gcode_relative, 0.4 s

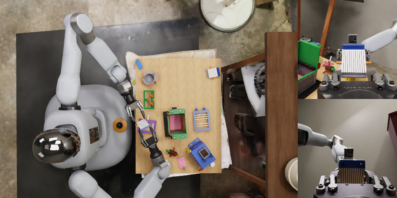R 343 -8 205, -27 92 28, 92 33 -22, 54. L 326 24 181, 31 -93 -18, -91 -35 22, 54. Camera 343 132 1992, 2 1 -100, 99 -12 2

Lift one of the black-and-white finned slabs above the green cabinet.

T1 G91 G1 X0.3 Y-0.2 Z0.3 A-0.3 B0.0 C0.0 S12.6
T2 G91 G1 X0.4 Y0.1 Z0.5 A0.0 B0.0 C0.0 S65.9
